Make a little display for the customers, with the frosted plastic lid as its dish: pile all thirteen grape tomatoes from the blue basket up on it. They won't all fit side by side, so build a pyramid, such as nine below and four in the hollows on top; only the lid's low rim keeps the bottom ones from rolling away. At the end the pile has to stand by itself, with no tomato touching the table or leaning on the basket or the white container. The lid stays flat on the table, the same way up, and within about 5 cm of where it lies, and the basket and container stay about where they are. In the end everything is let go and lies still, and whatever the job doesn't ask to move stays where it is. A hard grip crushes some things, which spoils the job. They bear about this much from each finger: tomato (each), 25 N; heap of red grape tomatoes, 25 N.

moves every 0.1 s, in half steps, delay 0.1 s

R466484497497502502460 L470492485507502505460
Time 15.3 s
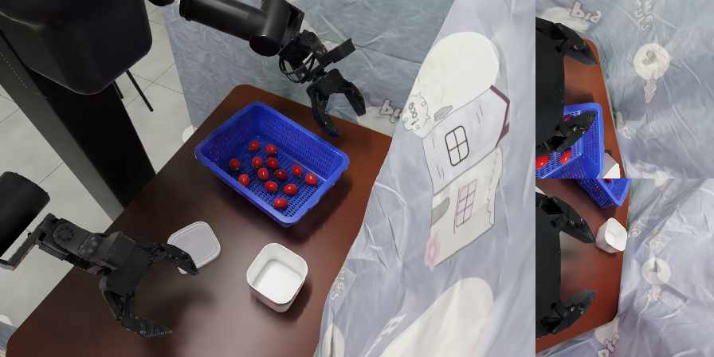C555 R466665290574562474467500406103e354569332 L558664399557560444431498428103e442589446

R429468493493504504460 L440484468516504512460
R390466490489506509460e435418484 L400490447530508524460e473476534
R372468486485508511460e437406479 L379500438543512535460e509488539
R394486492489504509473 L369504433549522541474
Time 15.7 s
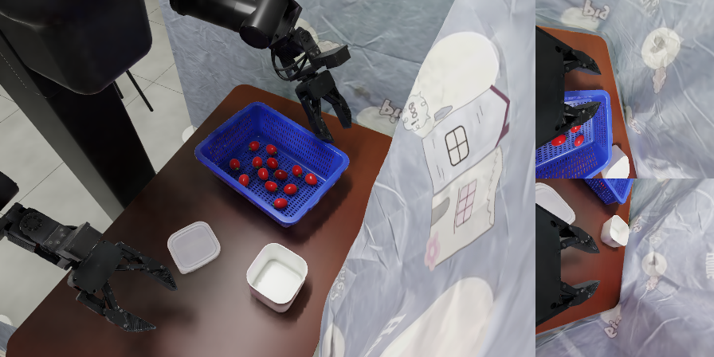C555 R451658287571562467463493408062e348561332 L544665394546576455430501429062e440587448

R419502491495502507483 L373506432549522541483
R457506493498502504493e487478482 L381516434545522534493
R482504497e492490474 L386528434540522530500e540540396
R498502504 L404552449533520525500
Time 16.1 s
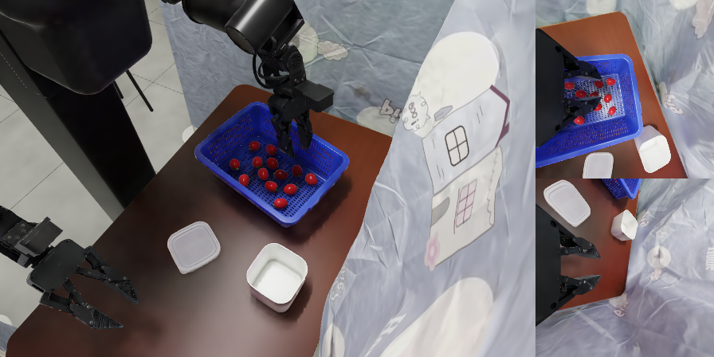C555 R438657285568563463461488409040e342552330 L517670385517597483420503440041e451592442

L392576454532516528500e482522372
L407582454525514527500e489514393
L445570465514510520500
L492534491506502506500
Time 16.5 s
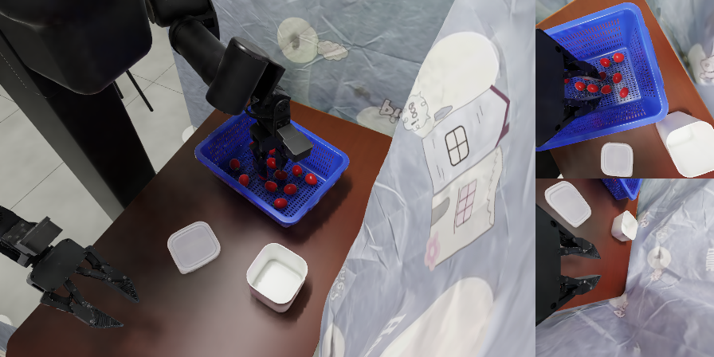C555 R438657286568563463461488409040e342552328 L502684379500600499415500448041e451595427

Re497498488 L502510496
Re497498488 L503500498
hold
hold
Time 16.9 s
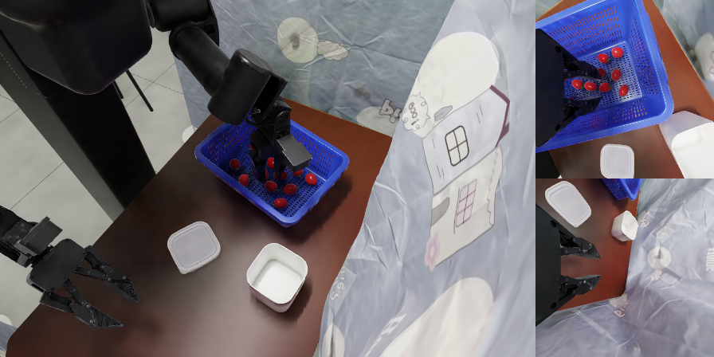C555 R438657286568563463461488409040e342552327 L502685379500600500415500448041e451595424

hold
L509528495500490500500
L513558490500480500500
L512556493502486499494
L514542501501496497494
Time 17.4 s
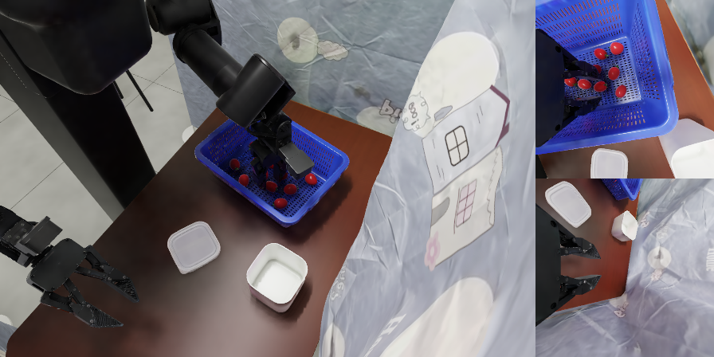C555 R438657286568563463461488409040e342552327 L503694378500600500420500441039e453596422

L504526500500500500489
L500512504501498502489
L502500499500500500489
L503498501500500500493
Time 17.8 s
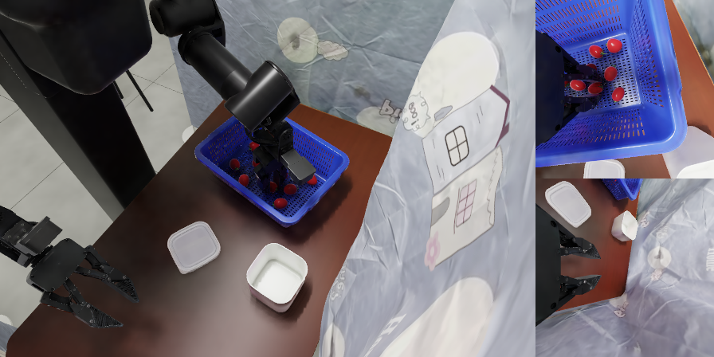C555 R438657286568563463461488409040e342552327 L503697378500600500420500440029e455596421

L501460497500498500495
L498422492500498500495
L494394473478488494495e446490519
L481436474477490500505
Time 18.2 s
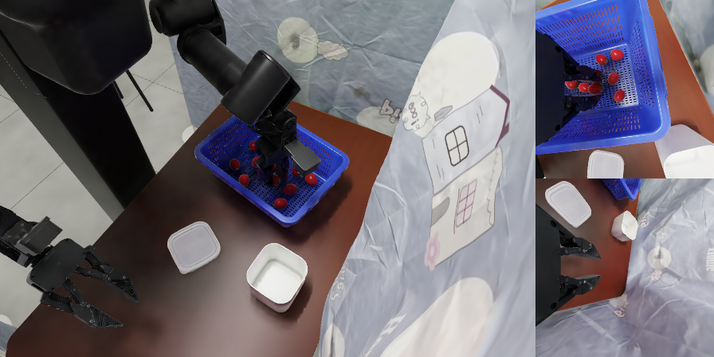C555 R438657286568563463461488409040e342552327 L505684375502600494422498438028e453596422

L483482503492496502500
L493502508
L498502504
hold
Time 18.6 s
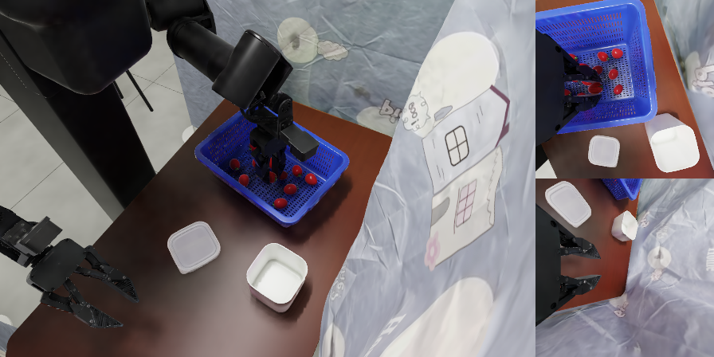C555 R438657286568563463461488409040e342552327 L503681375501600490423495436028e447594425

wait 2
L495486496489494485500
L492472491477488472500
L473462493471476473500
L466462497472468479500
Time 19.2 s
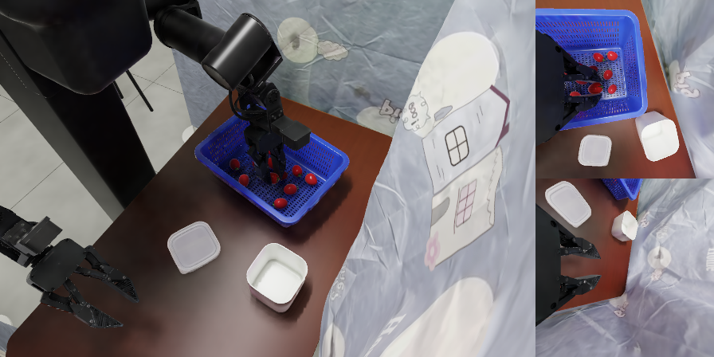C555 R438657286568563463461488409040e342552327 L503676371519595477428498431028e437590432

L459456489474454492500
L454452480473444502500
L454454464475440512500
L447464459476442523500
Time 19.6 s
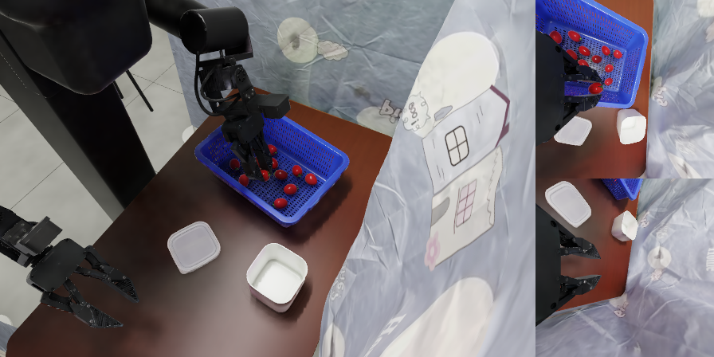C555 R438657286568563463461488409040e342552327 L497667366531590469454485412028e424582439

L448486447484454528500
L442506436489462534500e525520490
L446524423496470537500e548538475
L451536422503474537500
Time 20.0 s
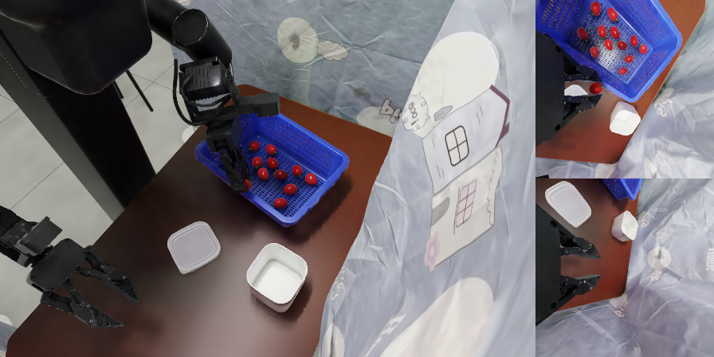C555 R438657286568563463461488409040e342552327 L484667354519594470495471404028e426583438

L451548422509468536500
L448554422512460537500e577546446
L448558430515454530500e584542445
L457560442520450523500
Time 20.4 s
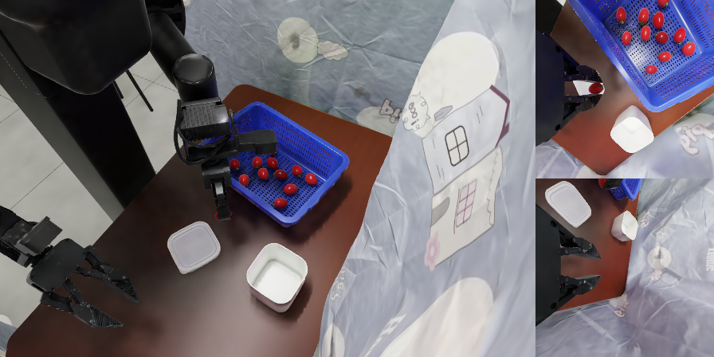C555 R438657286568563463461488409040e342552327 L474677343502598481527481406028e436590430

L465550455516462516500
L481540463511474507500
L497520479505488501500e552510470
L505504485e528506488
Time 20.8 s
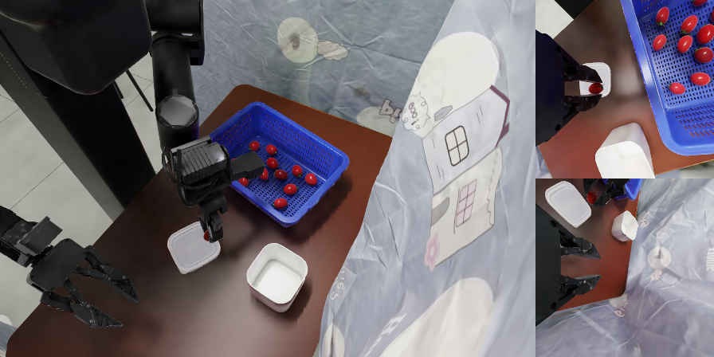C555 R438657286568563463461488409040e342552327 L466687336494599491554496416028e449595420

L508498493
L502498496
L501498497
L501498497
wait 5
L496528493
L491556489
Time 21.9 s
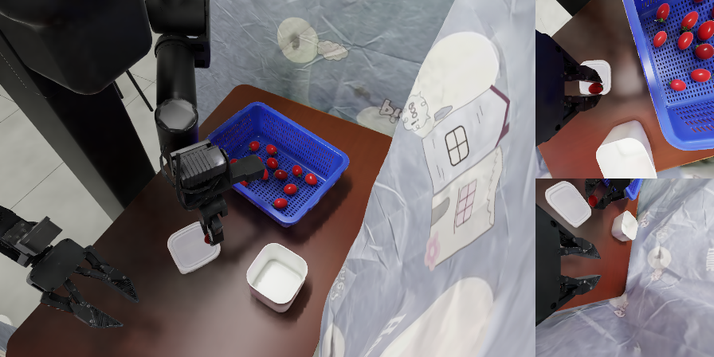C555 R438657286568563463461488409040e342552327 L467689335495599490553494415028e453595418

L494558494
L504544495
L507524496
L505510497
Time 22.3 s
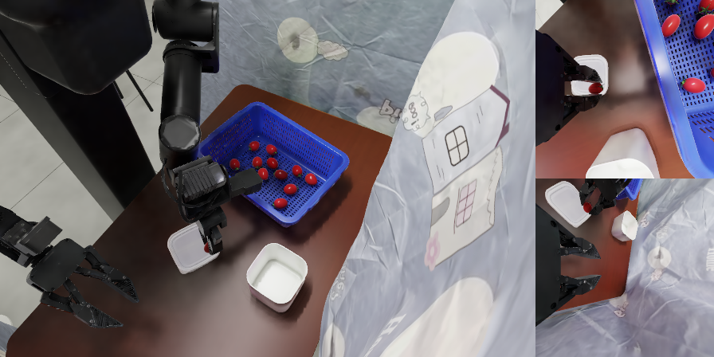C555 R438657286568563463461488409040e342552327 L466698334494599491553495415028e457596414

L502502499501500497514e523502496
L500498500501500497507e525502499
L508462502501504497505
L511426503
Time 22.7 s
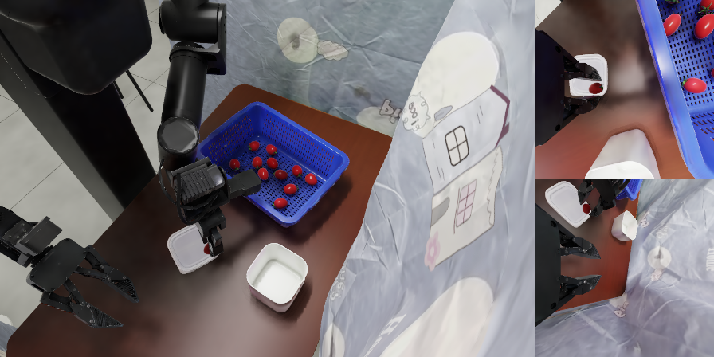C555 R438657286568563463461488409040e342552327 L466697335495600492553496415035e461596414

L523396512497506499505
L531382526497512499505
L562398547499518498500
L587414558498520497500
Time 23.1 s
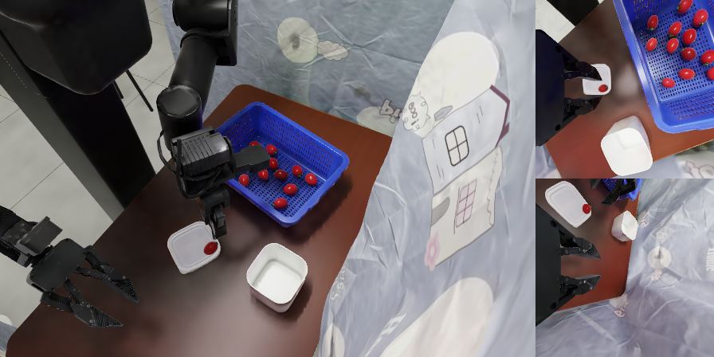C555 R438657286568563463461488409040e342552327 L471674339494599492545495411039e470595427

L616448576501520495500
L624470579500520496500e601462583
L630502585501518495500e596454579
L633520583500520493500
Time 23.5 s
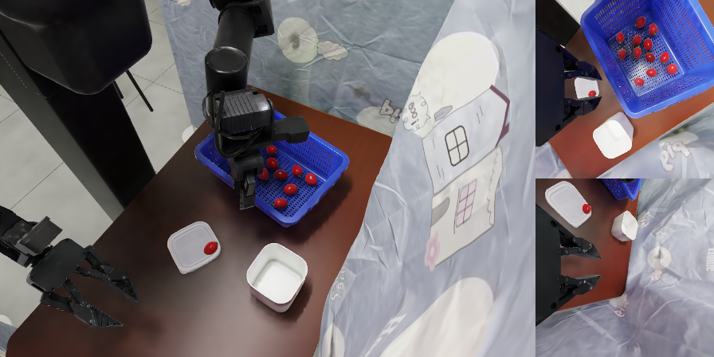C555 R438657286568563463461488409040e342552327 L492668354493599492532494405040e486590441

L610554571501516495500
L591578558504512495500
L548578535503510498500
L523568517503506498500
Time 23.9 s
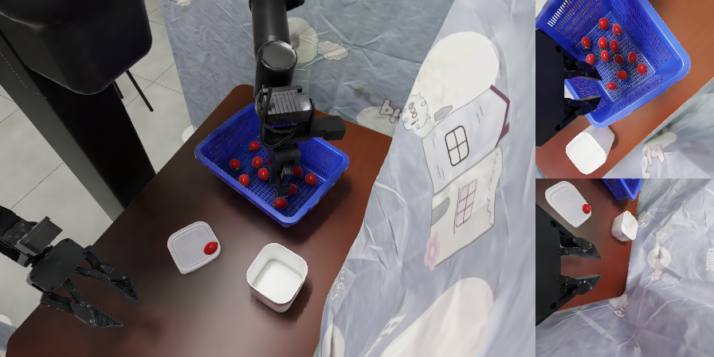C555 R438657286568563463461488409040e342552327 L509680364495600493522494403040e495585447

L502538503
L500512500
hold
hold
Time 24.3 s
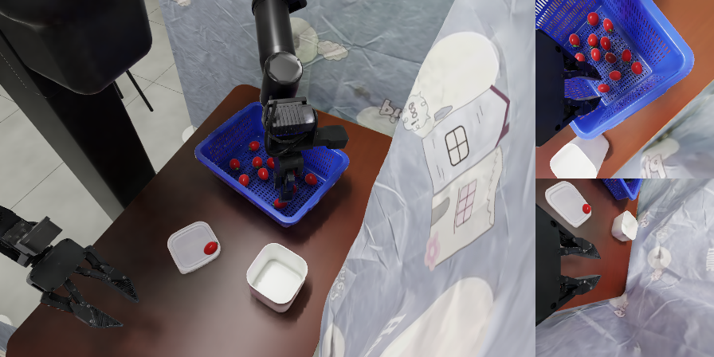C555 R438657286568563463461488409040e342552327 L509685365495600494520495402040e496586445

hold
L496530498506500494500
L493560495514500488500
L484562493509500492494
L489548493502500499494
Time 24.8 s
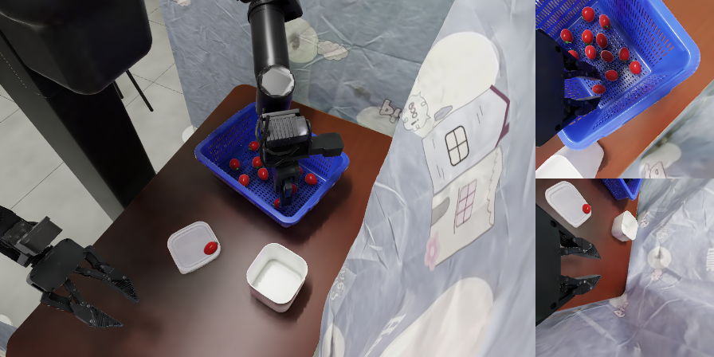C555 R438657286568563463461488409040e342552327 L509692365500600499520499402039e494588441

L503526501500500500489
L501512502500500500489
L499502498500500500489
L497500499501500502493
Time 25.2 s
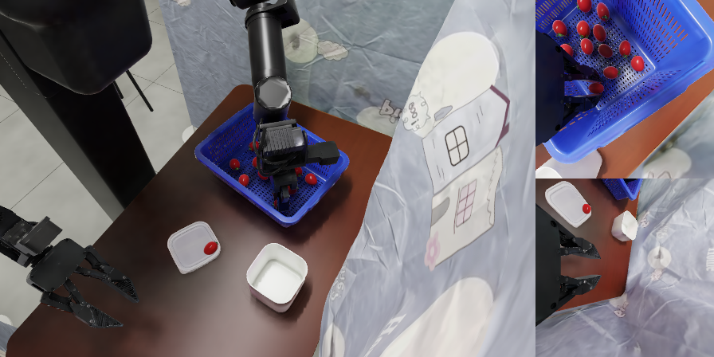C555 R438657286568563463461488409040e342552327 L509697364501600499520499402027e493589438

L497460499
L498420501
L485384495497506499500
L468368493499512498507
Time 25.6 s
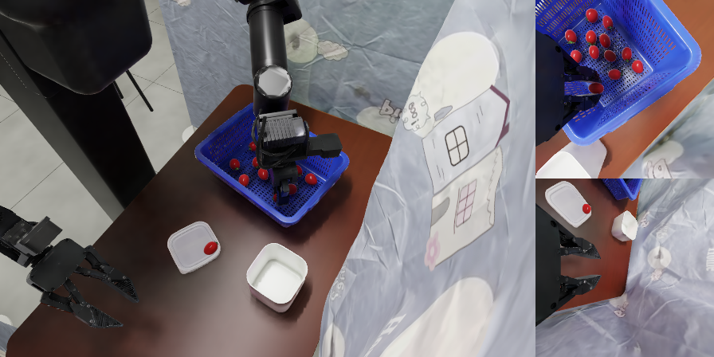C555 R438657286568563463461488409040e342552327 L508683364500600500518500402026e494588441

L428386479497518499500e485498522
L397412469498520501500e470512501
L359454464500520504500
L349480455498522504500
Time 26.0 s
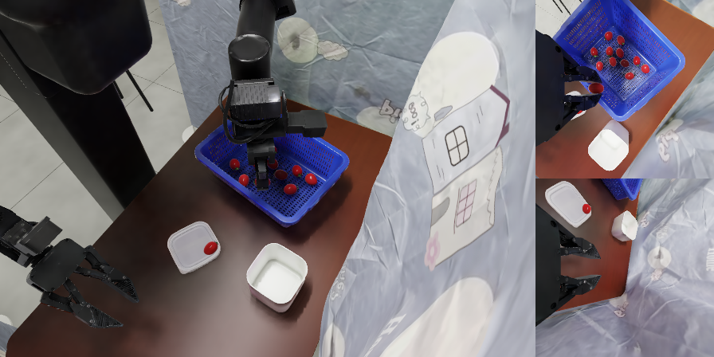C555 R438657286568563463461488409040e342552327 L494666360502600500507500400026e492588444

L343514456499522505500
L356534458498522501500
L382568467501518502500
L396594477502518503500e454520448
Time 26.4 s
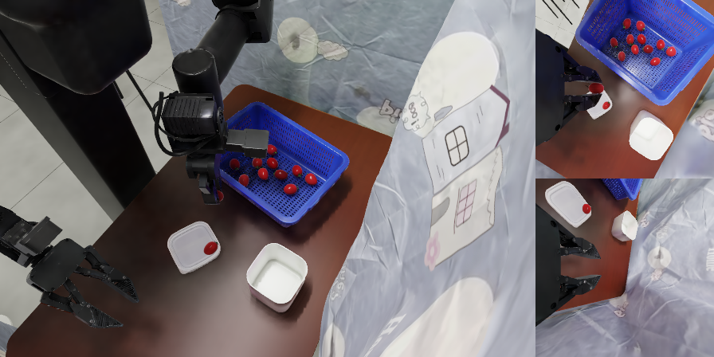C555 R438657286568563463461488409040e342552327 L463672350501600498491499400026e483593434

L446590490503512501500
L473574497503508501500
L496540500
L498512501
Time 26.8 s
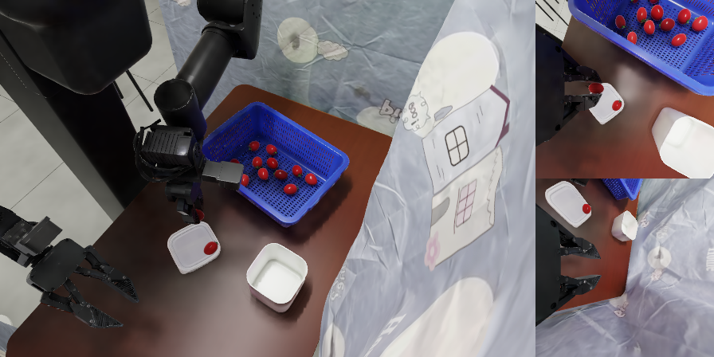C555 R438657286568563463461488409040e342552327 L457686349500600500486500401026e478595428

hold
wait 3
L498530501
L498558501
L499560505
